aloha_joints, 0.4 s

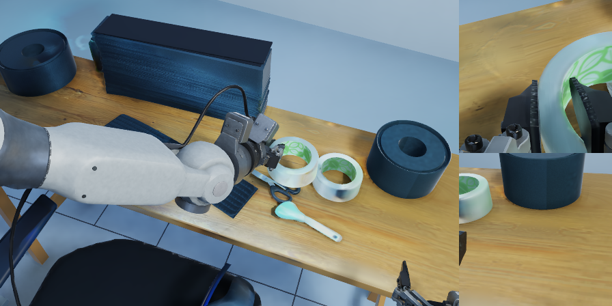R joints -66 47 23 131 52 -32 28, 541 -210 128, 96 15 -26, 15 -99 -1, 100. L joints 120 63 -65 -93 -136 -7 -21, 726 116 111, 80 -20 -56, -25 -97 0, 19. Camera 122 -6 785, 61 24 -75, 36 -93 0
[2.097, 1.103, -1.137, -1.619, -2.372, -0.114, -0.364, 0.19, -1.159, 0.812, 0.403, 2.291, 0.914, -0.554, 0.481, 1.00]

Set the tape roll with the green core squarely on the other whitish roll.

[2.123, 1.239, -1.225, -1.576, -2.448, -0.114, -0.442, 0.00, -1.159, 0.812, 0.403, 2.291, 0.914, -0.554, 0.481, 1.00]
